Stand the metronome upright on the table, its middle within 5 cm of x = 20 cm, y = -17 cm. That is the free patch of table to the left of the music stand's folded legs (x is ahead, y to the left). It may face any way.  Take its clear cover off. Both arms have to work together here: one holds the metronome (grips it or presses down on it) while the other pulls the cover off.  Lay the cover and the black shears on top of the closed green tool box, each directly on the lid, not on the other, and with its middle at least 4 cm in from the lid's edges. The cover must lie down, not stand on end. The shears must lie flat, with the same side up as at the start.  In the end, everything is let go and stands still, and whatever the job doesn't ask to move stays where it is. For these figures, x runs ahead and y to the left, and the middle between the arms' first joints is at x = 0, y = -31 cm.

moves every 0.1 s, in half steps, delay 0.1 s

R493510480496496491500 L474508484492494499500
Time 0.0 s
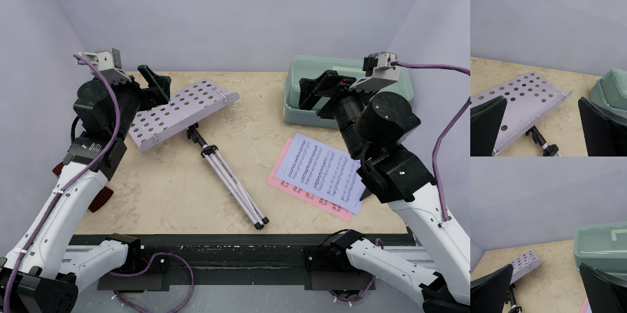C560 R545608363483501599594529516088 L445623380515507599594468488088

R486520463493494480500 L451516468482488498500
R482528447492492471500 L431522453476484497500
R491522455494494475500 L443508457482486495500
R497526458493498473500 L445502453482488495500
R498534460493498469500 L447502452479488495500
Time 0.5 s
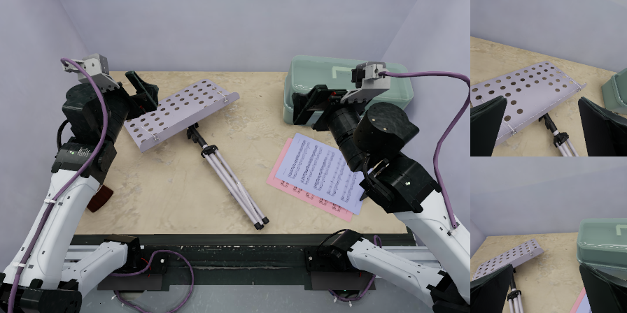C560 R541611356476506597595520522088 L435629374506520598595468501088

R493540456492496464500 L434504448477484494500
R486540449491492460500 L428500443475482493500
R492542450492494457500 L433502439474484491500
R493540456493496459500 L439504445475486493500
R496536456494496460500 L441508444473486492500
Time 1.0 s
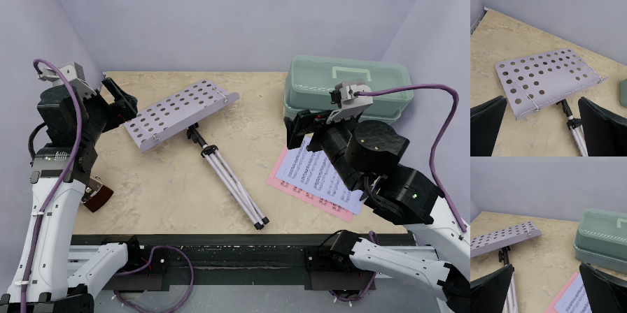C560 R535618345469516594595501531088 L419633366492537593592467521088

R497532458496496459500 L443512443471484493500
R496526463496496463500 L449508448474486494500
R495526465497494461500 L447514449471486496500
R492524464498494460500 L444522449466486497500
R495514469500494466500 L452518456471490496500
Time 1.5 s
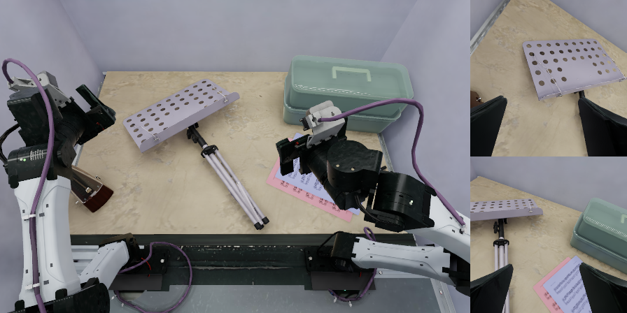C560 R531626337466528590590481540088 L407638357481554582586468540088

R491516467500492466500 L449518452469488497500
R491518470501492463500 L448518451466486497500
R496508476501494470500 L458510458474490498500
R488514472501488467500 L453514457470488499500
R487518470501488463500 L448520451467484499500
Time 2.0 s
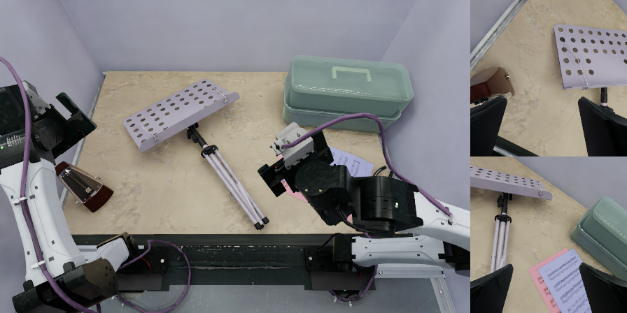C560 R524632330463539585578463551088 L396643350474570567579475556088

R492508479504490471500 L459508463473488500500
R486508476505486469500 L454514459470484499500
R485512479506486467500 L452516456466482500500
R477518474504480461500 L440518449461476500500
R469520470505476458500 L437522449457474501500
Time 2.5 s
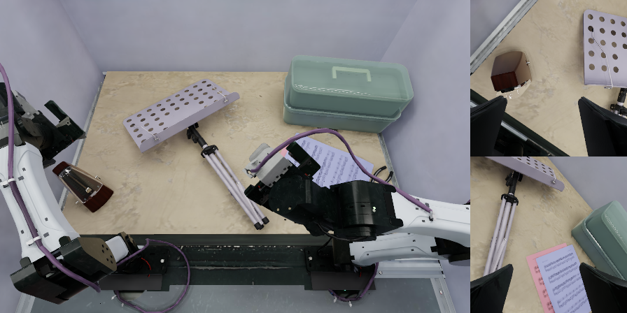C560 R520638324463546580564450559088 L388647345471581551572483568088

R480510482504484468500 L457516457467482501500
R483506483502482472500 L469508463473486504500
R482502485503482476500 L477498467481490504500
R479504483503480476500 L476494473483490504500
R484502487502484482500 L478492479488492504500
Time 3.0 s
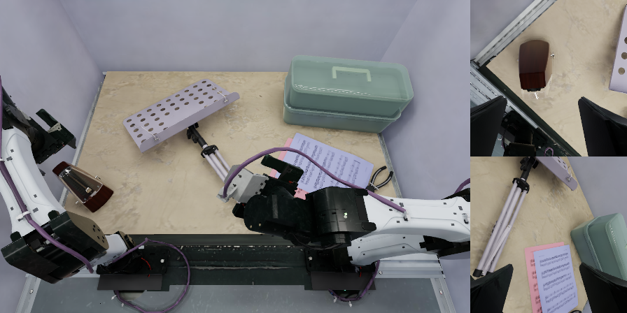C560 R514644320464554576542437565088 L380652339468589531563496578088

R485500489501486484500 L486492483491496504500
R487494492501488487500 L492488489495498503500
R484494492501488487500 L493484490
R484494492502488486500 L494484492
R486496490502488486500 L494486492
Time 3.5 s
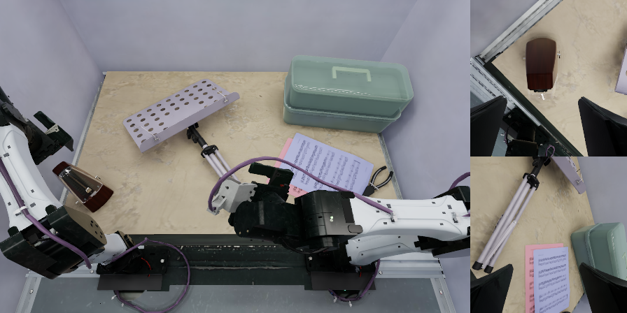C560 R511647319464558573531433568088 L379653338468591528562498579088

R486496490502488486500 L493486493
R488492494501490492500 L493486493
R492488496501494494500 L493486493
R496484498 L493486493
R496482498 L493486493
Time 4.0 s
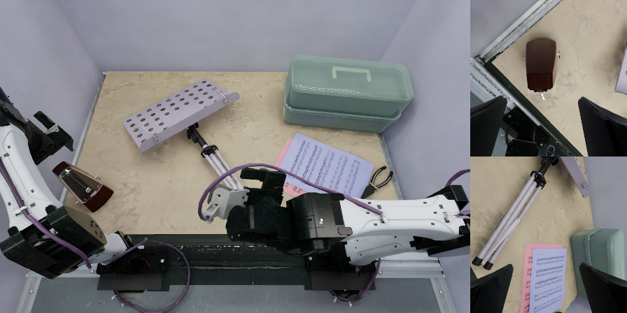C560 R509648318465561571523432569088 L379653338467590527562498579088

R497484500 L493488493
R499484498 L497494495
R499484498 L499498496
R499484498
R497484500
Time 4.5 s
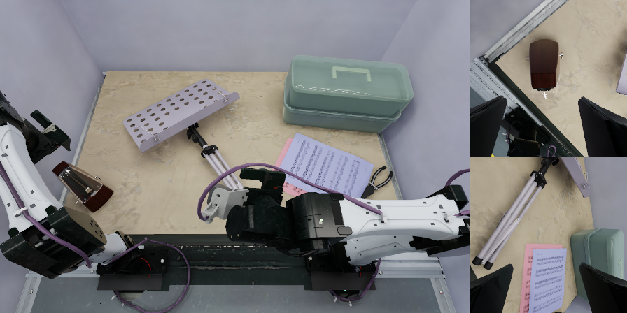C560 R509648318465561571523432569088 L379651337466590527561500579088

R497484500
R497486500
R499490498
R499490498
R499490498
R498490501
R498490501
R498490501
R498490501
R498490501
R498490501
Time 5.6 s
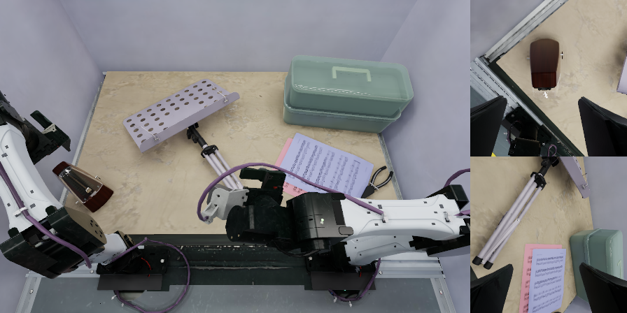C560 R509647317464561571522432569088 L378651337466590527562500579088

R500494500
hold
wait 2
L497530502499498498500
L493560505498496497500
L492586506497494495495
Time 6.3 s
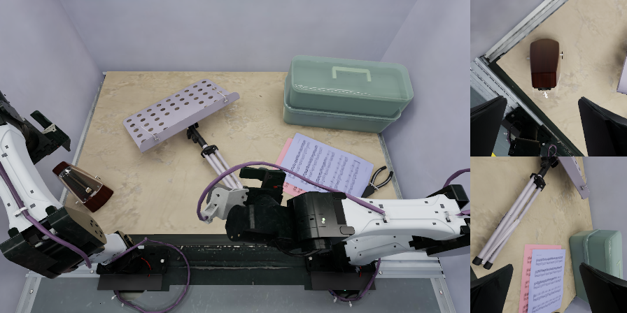C560 R509646317464561571522432570088 L378654337467591526562500579088

L490590507498492497495
L486566512503492500500
L485550513507492503500
L488544514507490503500
L490544510506490501500
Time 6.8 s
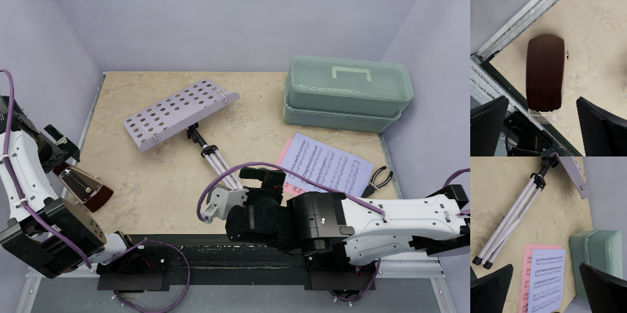C560 R509646317464561571522432570088 L378667337469593521561502579084

L493540507504490499500
L495532506504492499500
L495528506504492499500
L496530505504492499500
L498532504503492498500
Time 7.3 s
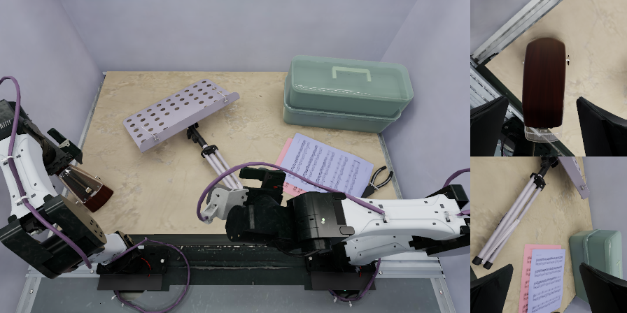C560 R509646317464560571522431569088 L377671338469593521560501580084

L498534501500492497500
L498530501502492499500
L498526501502494499460
L500522500502494499460
L498516501502494499460
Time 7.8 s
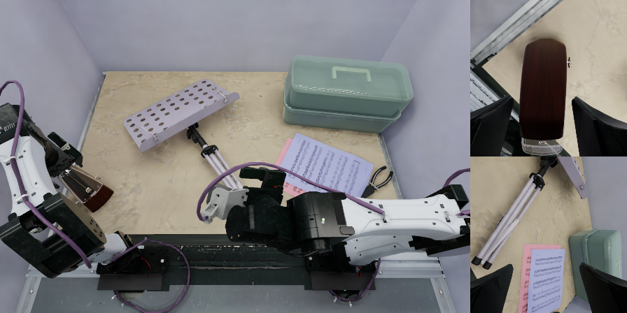C560 R509646317464560571522431569088 L377674338469593521559501581055

L499516498502494499460
L499516498502494499460
L499516498502494499460
L499516498
L500516500
L500516500
L500516500
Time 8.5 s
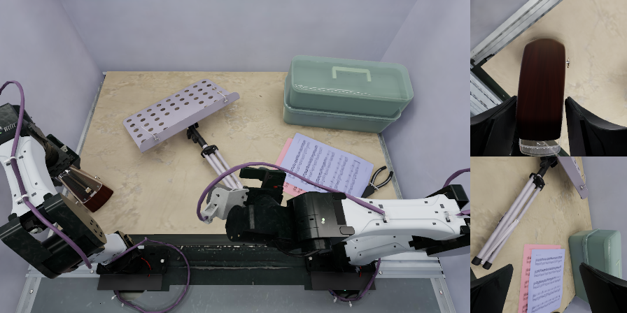C560 R509646317464560571522431569088 L377674338469593521558501581055

L500516500
L500516500
L500516500
L500516500
R487512495501490487500 L500500500
R472524488502480474500 L500486500
R459534483501470463500 L512466499500500497490
R453542479501464456500 L526444499500504497490
R458540478498462455500 L555444498502512499490
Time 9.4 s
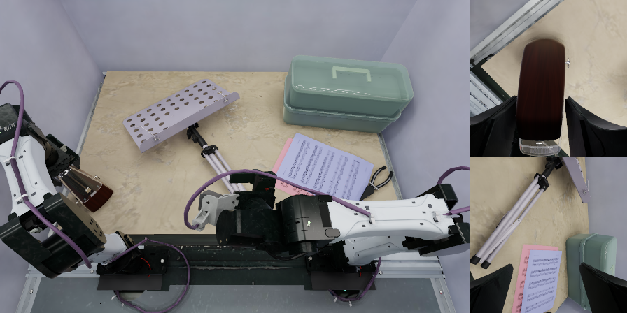C560 R504650316467563570507428569088 L378673337470593520558501582055

R462536480497462458500 L580448502504520502490
R471528483497468465500 L579458505507520503490
R472528485497468468500 L589464501510522503490
R472528485497468465500 L587474492507520503490
R472526485497468468500 L584482490504518502490
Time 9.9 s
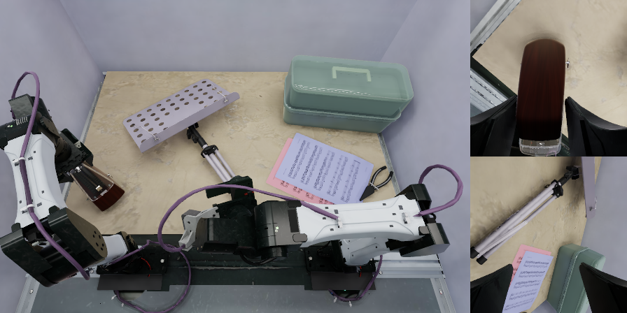C560 R498654314469569566483428568088 L390669339473593523567501574055

R471530486496468466500 L589484491503522500490
R472530485497466465500 L589484491506520501490
R474526487497468468500 L579484491507518503490
R474528487497466468500 L584484490507518503490
R472528488497466465500 L584484490507518503490
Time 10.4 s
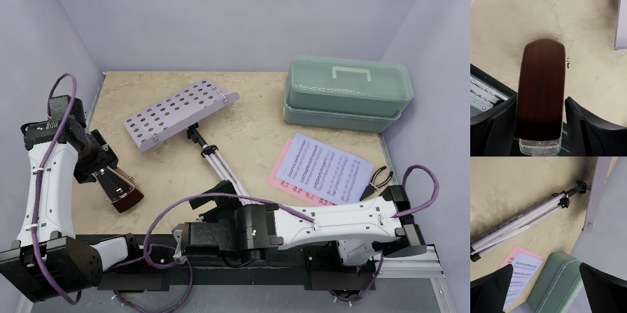C560 R491659313472574561458433562088 L408669338478594527580501560055

R475526488497468468500 L575486492505516504490
R473528490497466465500 L579488491506516501490
R476530490497466465500 L578488489506514501490
R479526491497468468500 L571486489506514501490
R477526492496466466500 L578486489506516501490
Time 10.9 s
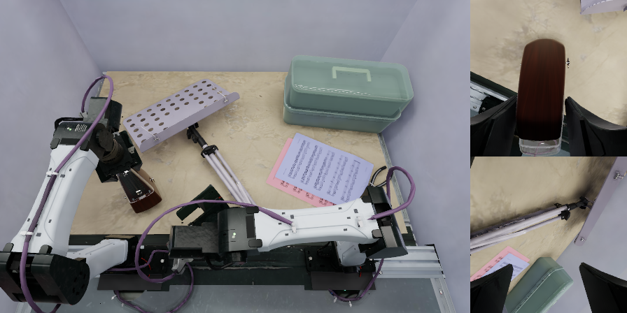C560 R485662312476577558438441552088 L425669338483594530589501546055

R478526493497466465500 L576486490506516501490
R481524494497468468500 L570486492505514504490
R482528495497466465500 L575486496506514501490
R480528497496466463500 L578484499506514501490
R480524497497468465500 L571480504508514501490
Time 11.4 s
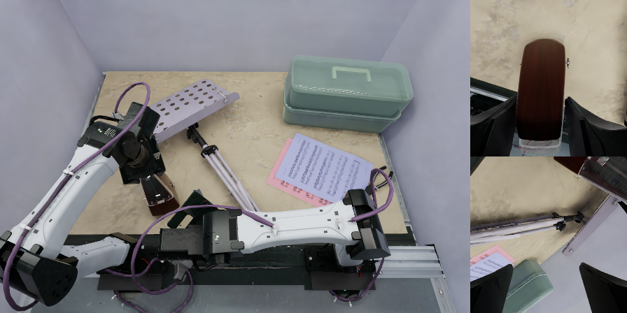C560 R479666312479580556421452539088 L440671335487594531594503533055

R480526497497466465500 L578474506509516499490
R483528497498464462500 L582472509510516498490
R488524496496468466500 L570472509512514499490
R484524499496466463500 L569478508510514498490
R484524499496466463500 L559480510510510498490
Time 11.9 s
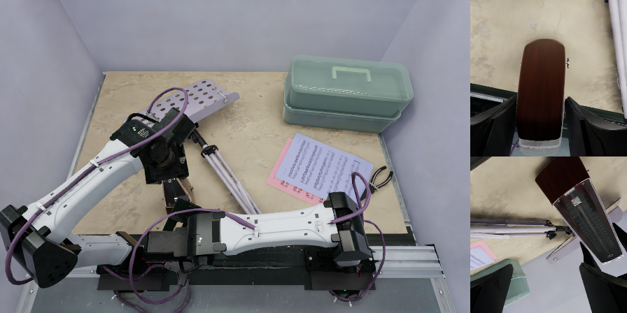C560 R474668311483582554409465524088 L455672334490594531598503520055

R488522501497468465500 L551480513512510496490
R490526502496466463500 L542488515514506495490
R491524504498466462500 L532492514514504495490
R492522506497468465500 L522494514514502495490
R493522505496470466500 L515498511510502498490
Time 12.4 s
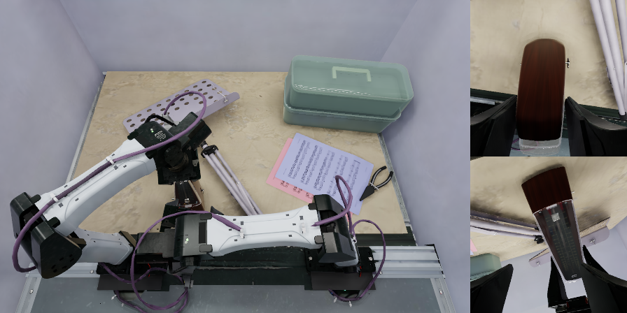C560 R468670311486583554402480506088 L462673335493594533599502515055

R498522504496472466500 L509502509509500499490
R496520505496472466500 L506502505507500500490
R501520504497476471500 L505502504507500500490
R501522504495476469500 L503508505507500500490
R503522505495476469500 L503514505506500498490
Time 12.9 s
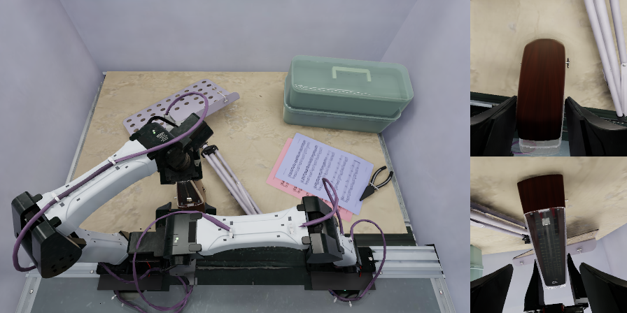C560 R465672311489584554401492492088 L462674335493594534599502515055

R503518505494480475500 L505512507
R510520503493486480500 L506512508
R514516502493492483500 L507512507
R514516500492496486500 L507512507
R516516501494496487500 L507512507
